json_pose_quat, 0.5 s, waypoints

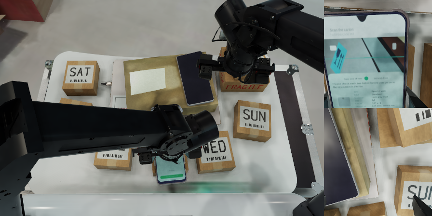R 343 -167 147, 17 -1 -98, -11 -99 -1, 87. L 181 -18 60, 18 1 -98, 12 -99 1, 74. Camera 3 -1 704, 42 0 -91, 0 -100 0
{"right": {"position": [0.343, -0.167, 0.147], "rotation": [0.002, 0.995, -0.056, 0.087], "gripper": 0.087}, "left": {"position": [0.181, -0.018, 0.060], "rotation": [0.001, 0.994, 0.059, 0.092], "gripper": 0.074}}

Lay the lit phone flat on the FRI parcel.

{"right": {"rotation": [0.003, 0.995, -0.057, 0.087], "gripper": 0.088}, "left": {"position": [0.184, -0.009, 0.092], "rotation": [-0.002, 0.994, 0.055, 0.091], "gripper": 0.060}}
